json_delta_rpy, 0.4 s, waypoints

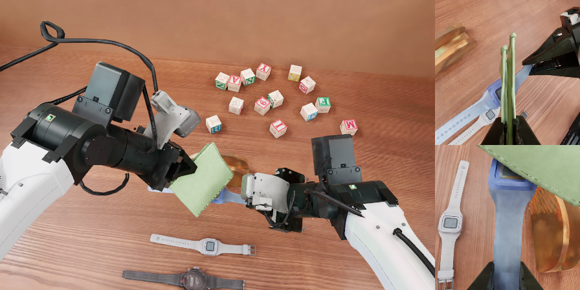R 304 -72 150, 19 70 -69, 97 -2 25, 16. L 309 47 253, 21 -65 -73, -59 -68 43, 5. Camera 40 -17 805, 50 3 -87, 10 -99 2

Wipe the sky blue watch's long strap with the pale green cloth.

{"right": {"position": {"x": 0.2, "y": -0.1, "z": -0.2}, "rotation": {"roll": 0.1, "pitch": -0.1, "yaw": 0.0}, "grip": 0.00}, "left": {"position": {"x": -3.6, "y": 2.0, "z": 18.5}, "rotation": {"roll": -3.0, "pitch": -0.1, "yaw": 2.1}, "grip": 0.00}}
